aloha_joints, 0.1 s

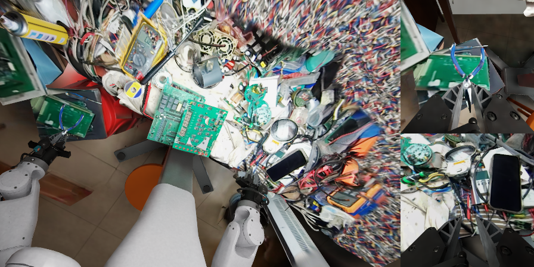R joints 26 87 -82 -129 23 34 -13, 150 -275 59, 48 -15 -86, -30 -96 0, 25. L joints -22 73 56 -84 -17 3 -30, -50 488 -18, 40 9 -91, 8 -99 -6, 14. Camera 414 100 770, -27 -15 -95, 42 -91 2
[-0.391, 1.278, 0.972, -1.460, -0.298, 0.048, -0.521, 0.17, 0.461, 1.514, -1.427, -2.247, 0.393, 0.590, -0.231, 0.30]

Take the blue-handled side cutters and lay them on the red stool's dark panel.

[-0.402, 1.276, 0.977, -1.445, -0.294, 0.042, -0.521, 0.00, 0.472, 1.511, -1.429, -2.230, 0.393, 0.585, -0.229, 0.30]
